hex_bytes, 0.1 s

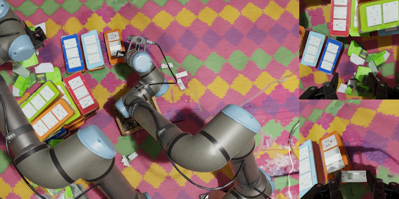R -90 1225 511, -20 86 47, 96 27 -9, 56. L -455 1040 456, -1 100 0, -81 -1 -59, 66. Camera 1315, 0 97 23, 100 0 0

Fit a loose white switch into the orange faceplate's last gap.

80C77382F7DF8776F47998008008008008008003F0
